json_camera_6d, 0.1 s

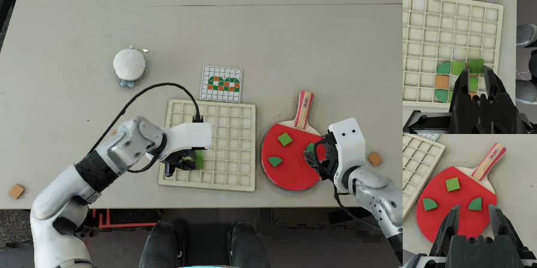R 258 37 660, -23 -37 90, 95 -29 12, 45. L -16 61 661, 58 36 73, 6 88 -47, 23. Camera 678, 0 -38 -93
{"right": {"position": [0.258, 0.037, 0.660], "rotation": [-0.220, -0.880, -0.421, 0.948, -0.294, 0.119], "gripper": 0.045}, "left": {"position": [-0.016, 0.061, 0.661], "rotation": [0.814, -0.315, -0.488, 0.058, 0.880, -0.471], "gripper": 0.023}}

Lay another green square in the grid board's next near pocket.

{"right": {"position": [0.258, 0.037, 0.660], "rotation": [-0.221, -0.880, -0.420, 0.948, -0.294, 0.118], "gripper": 0.046}, "left": {"position": [0.007, 0.067, 0.668], "rotation": [0.841, -0.226, -0.492, -0.047, 0.875, -0.482], "gripper": 0.011}}
